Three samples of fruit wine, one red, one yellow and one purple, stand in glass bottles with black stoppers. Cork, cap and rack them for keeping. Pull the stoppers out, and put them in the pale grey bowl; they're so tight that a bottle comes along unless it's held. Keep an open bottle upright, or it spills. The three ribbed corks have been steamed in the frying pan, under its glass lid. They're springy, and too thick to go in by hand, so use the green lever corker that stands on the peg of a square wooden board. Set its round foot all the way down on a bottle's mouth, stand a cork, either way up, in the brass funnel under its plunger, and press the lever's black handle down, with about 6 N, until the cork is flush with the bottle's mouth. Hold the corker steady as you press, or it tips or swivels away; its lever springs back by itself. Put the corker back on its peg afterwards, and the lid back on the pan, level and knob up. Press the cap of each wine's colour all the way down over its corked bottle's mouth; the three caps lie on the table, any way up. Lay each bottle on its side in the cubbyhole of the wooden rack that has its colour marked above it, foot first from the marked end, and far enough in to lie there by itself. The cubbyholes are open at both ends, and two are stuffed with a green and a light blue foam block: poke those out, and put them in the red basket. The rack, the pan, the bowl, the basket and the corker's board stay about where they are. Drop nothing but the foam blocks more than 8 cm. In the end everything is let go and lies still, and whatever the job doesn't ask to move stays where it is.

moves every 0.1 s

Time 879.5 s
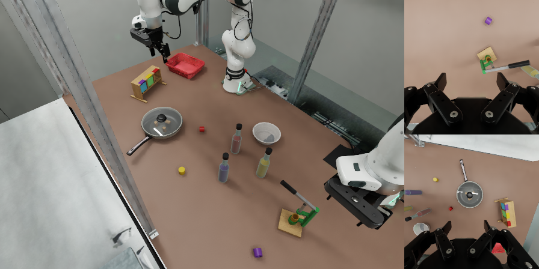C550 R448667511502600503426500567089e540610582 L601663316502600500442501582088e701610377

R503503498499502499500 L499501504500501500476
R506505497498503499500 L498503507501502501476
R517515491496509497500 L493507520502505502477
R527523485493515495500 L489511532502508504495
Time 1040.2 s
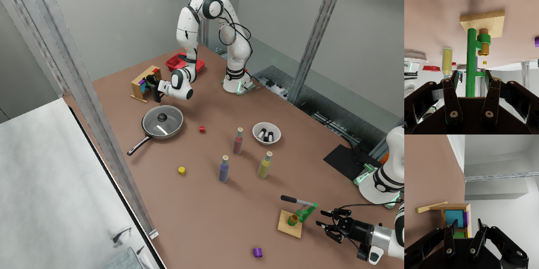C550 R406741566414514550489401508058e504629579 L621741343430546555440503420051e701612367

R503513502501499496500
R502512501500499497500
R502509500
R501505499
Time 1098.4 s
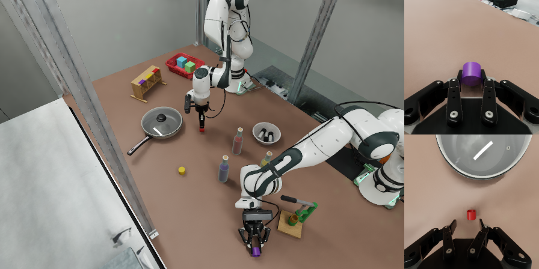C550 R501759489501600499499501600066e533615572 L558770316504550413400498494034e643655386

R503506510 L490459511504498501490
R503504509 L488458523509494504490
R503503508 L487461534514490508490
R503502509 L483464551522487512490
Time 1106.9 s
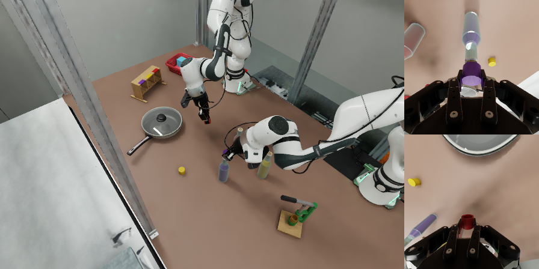C550 R512742479534591476521517596034e540612576 L529721408459586530440500420034e667626378

R545436463482512466490
R550436460482512463490
R553438459482512461490
R554442459482511460490
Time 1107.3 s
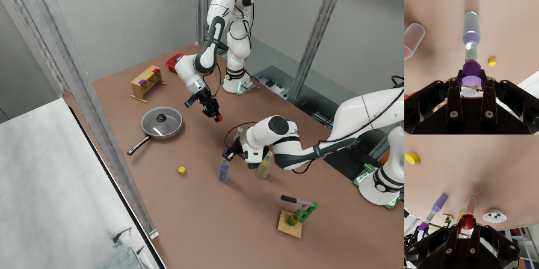C550 R527725467560569458541519589034e542611577 L529721408459586530440500420034e667626378

R555446460482510459490
R552454462483508460490
R549461464484507460490
R542472469485506463490
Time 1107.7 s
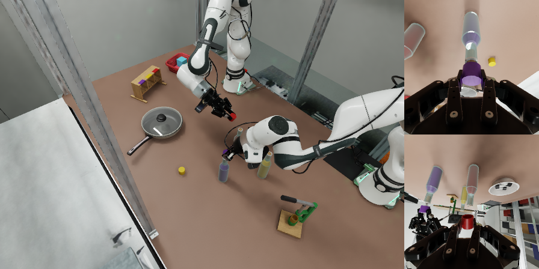C550 R543714458576537447554510584034e536613575 L529721408459586530440500420034e667626378

R536479472485506465490e449522486
R526489478487505471490e450524485
R519496482489504475490
R510502486491504482490
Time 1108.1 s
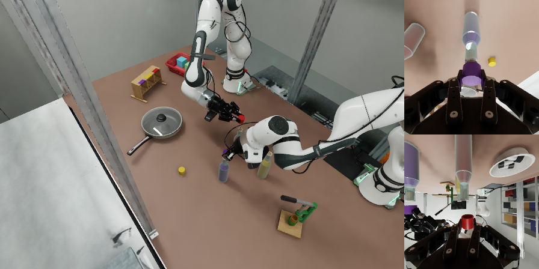C550 R552714455582512444557499582034e523619572 L529721408459586530440500420034e667626378

R503503486491504487490
R498503486492504492490
R497504487493504495490
R497504489494504498490
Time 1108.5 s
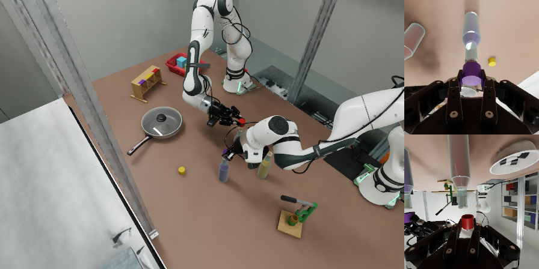C550 R553718454582503443557496582034e514625569 L529721408459586530440500420034e667626378

R498505490494504499490
R498503491495503500490
R498501491495503501490
R497498490495503501490
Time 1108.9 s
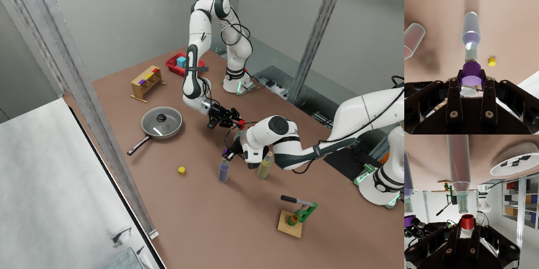C550 R553721453582501442558496582034e511628568 L529721408459586530440500420034e667626378

R497496491495503502490
R497495491496503502490
R498494492496503502490
R498494492496503502490
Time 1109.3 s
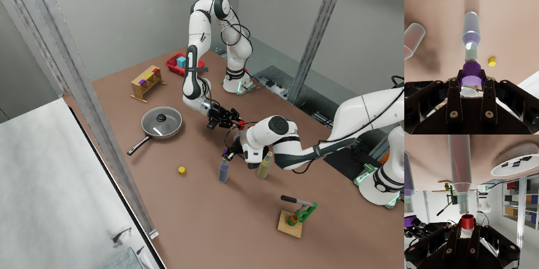C550 R553722453581501442558497581034e511628567 L529721408459586530440500420034e667626378

R498494493496502501490
R498494493497502501490
R499495494498502500490
R500496495
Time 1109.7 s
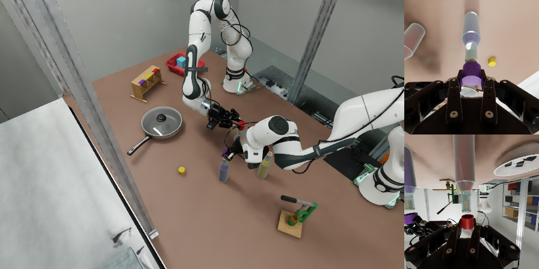C550 R552721452581501441559499581034e511628567 L529721408459586530440500420034e667626378

R501497498
R501498499
hold
hold
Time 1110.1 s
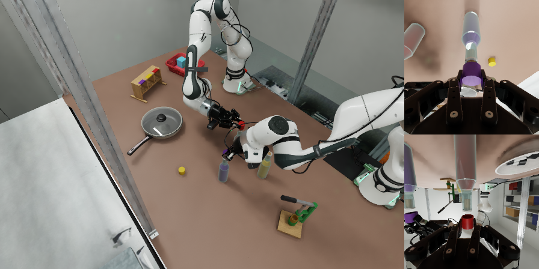C550 R552720451580500441559500580034e511628567 L529721408459586530440500420034e667626378

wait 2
R499501502
R499501502 L500500500
R499503502 L500502501
R499504502 L500503501
R499505502 L499505501
R499507502 L499507501
R499508502 L499508501
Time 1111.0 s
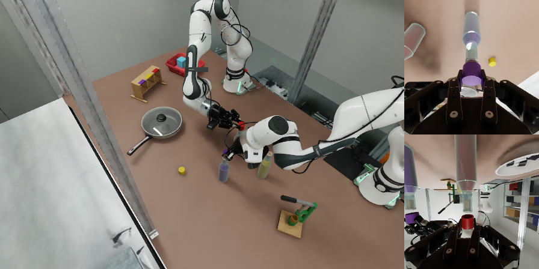C550 R552721451580501440560500580034e511628567 L529721408460586530440500420034e666626378

R499508502 L498509501
R500508502 L498508500
R499507502 L498507500
R499506502 L497505500
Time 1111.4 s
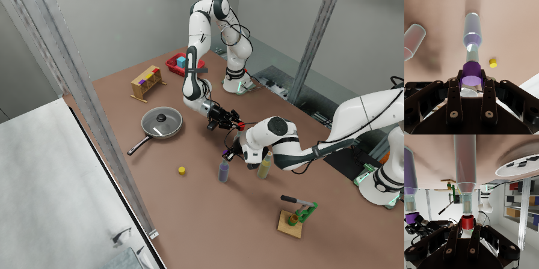C550 R552722451580501440560499580034e510629567 L529723408460586530440501420034e666626378

R499505502 L497504500
R499504502 L497504500
R499504502 L497504499
R499503502 L498504499
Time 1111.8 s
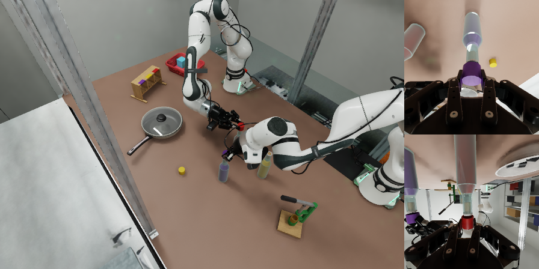C550 R552722451580501440560499580034e509629567 L529723409460586530440500420034e666627378

R500503501 L499503499
R501501501
R502500501
R502499501
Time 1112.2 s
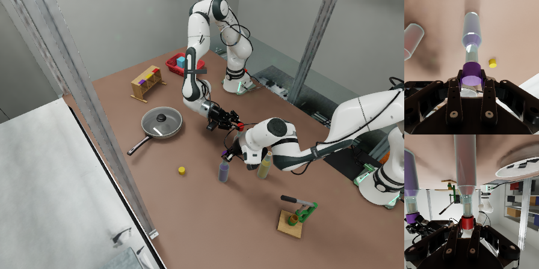C550 R552723451580500439561499580034e509630566 L528724409459586530441500420034e665627378

hold
hold
hold
hold
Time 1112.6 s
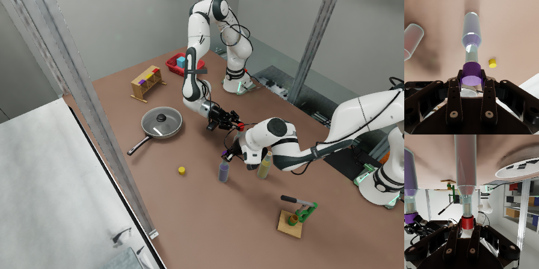C550 R552723451580501440560500580034e509630566 L528724409459586530440500420034e665627378

hold
R500500501
hold
R500501500 L500500500
R500502500 L500501500
R500504500 L500503500
R500505500 L500505500
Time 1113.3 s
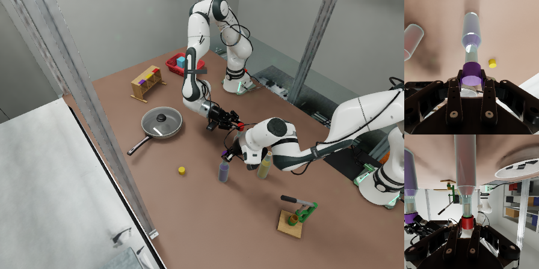C550 R552724451580500441559500580034e509630566 L528724408459586530440500420034e665627378

R500507499 L500507500
R500508499 L500509500
R500507498 L500510501
R500508499 L500510501
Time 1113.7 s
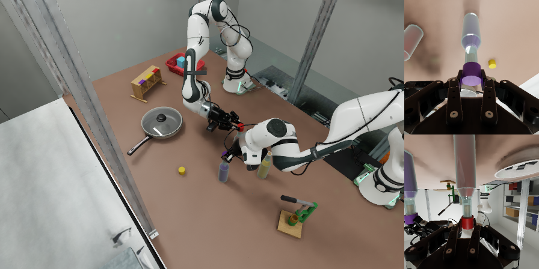C550 R552725451581500441559499581034e508631566 L528725408459586530441500420034e665627378

R500507500 L501508501
R500505499 L501507500
R500504499 L500506500
R500503499 L500505500
